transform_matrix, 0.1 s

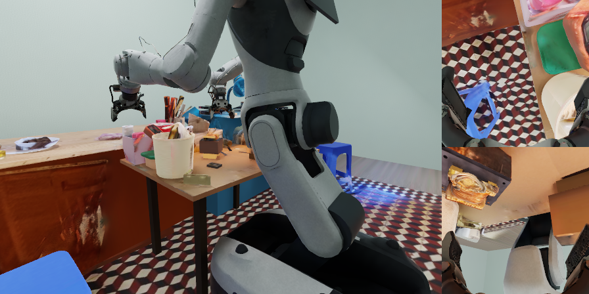R 353 -146 203, -31 18 -93, -50 -87 0, 121. L 454 345 242, 52 -16 -84, -28 -96 0, 121. Camera -515 811 352, 66 -71 -23, -74 -68 0
right matrix: 0.811 -0.498 -0.307 0.353 -0.465 -0.867 0.180 -0.146 -0.356 -0.004 -0.934 0.203; gripper: 0.121
left matrix: 0.807 -0.280 0.519 0.454 -0.233 -0.960 -0.155 0.345 0.542 0.004 -0.840 0.242; gripper: 0.121

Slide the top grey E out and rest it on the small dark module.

right matrix: 0.747 -0.622 -0.234 0.365 -0.594 -0.783 0.186 -0.144 -0.299 0.000 -0.954 0.191
